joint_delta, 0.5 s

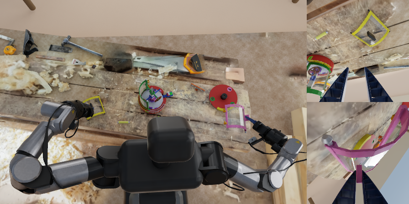R joints 30 -61 -31 -60 44 -77 -131, 233 -555 99, 72 43 -54, 16 66 73, 10. L joints -49 130 -54 -129 -60 -44 106, 307 357 221, 31 -15 -94, 50 87 3, 32. Camera -14 33 1271, 30 -2 -95, -5 -100 1

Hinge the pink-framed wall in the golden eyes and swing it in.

R576416540325454574699490 L500500500500500500500499
